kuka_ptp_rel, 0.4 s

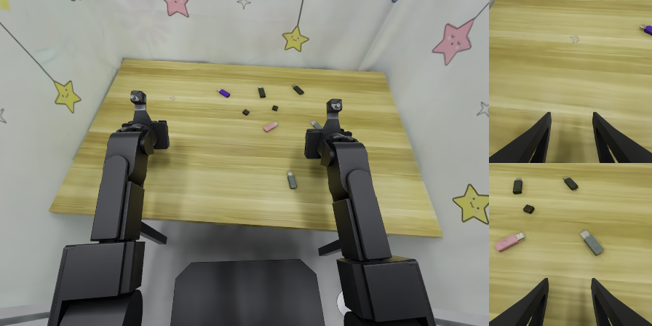R joints -2 1 3 -100 0 -4 52, 562 -189 64, 76 0 -65, -1 -100 -1, 44. L joints 8 -7 2 91 6 -1 -49, 603 250 55, 76 1 -65, 0 -100 0, 44. Torso joints 60. Base. Camera 217 23 547, 48 -3 -88, -3 -100 1

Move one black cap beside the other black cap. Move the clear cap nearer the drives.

R: GRIP(44.7)
L: GRIP(44.8)
SET_base({forward 20.8, left -1.2, turn_left 0.00})
